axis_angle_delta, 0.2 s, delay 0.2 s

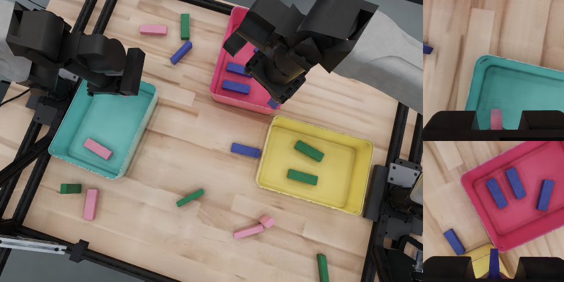R 105 -79 162, 8 14 -99, 91 -41 1, 12. L 36 304 56, 7 -31 -95, -98 -17 -2, 12. Camera -119 1 710, 16 5 -99, 31 -95 0

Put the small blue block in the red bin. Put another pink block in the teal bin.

right position: 3.7 1.6 -3.9; rotation: -0.03 0.12 0.99 4.3; gripper: 0.0
left position: -0.5 0.6 -1.9; rotation: -0.12 0.28 -0.95 3.2; gripper: 0.0
